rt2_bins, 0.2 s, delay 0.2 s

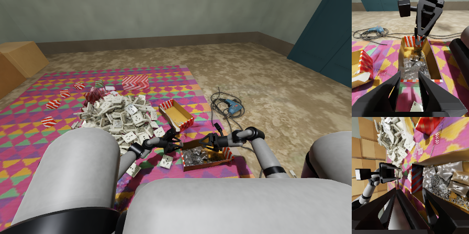R 435 -87 168, 19 85 -49, 10 -52 -85, 60. L 445 41 152, 17 -89 -42, -98 -18 -1, 39. Base. Camera 65 59 765, 70 1 -72, 0 -100 -1

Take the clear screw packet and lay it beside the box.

0 134 121 118 99 132 124 81 140 140 117 155 137 139 164 128 128 128
